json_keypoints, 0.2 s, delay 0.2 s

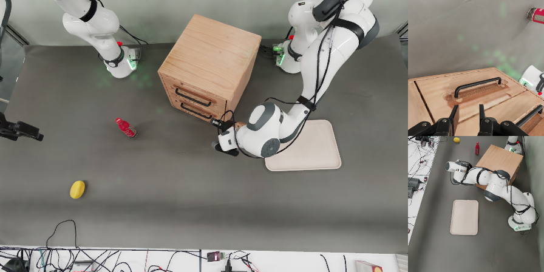R 461 -466 196, -56 -48 -68, -8 -78 62, 31. Camera 834 -478 1046, -34 -4 -94, -1 100 -4
{"arm": {"points": [527.7, -408.0, 276.9, 463.1, -445.7, 179.6, 459.0, -485.9, 211.5]}}

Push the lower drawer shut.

{"arm": {"points": [554.6, -396.9, 331.5, 492.9, -411.6, 216.1, 483.6, -496.5, 282.9]}}
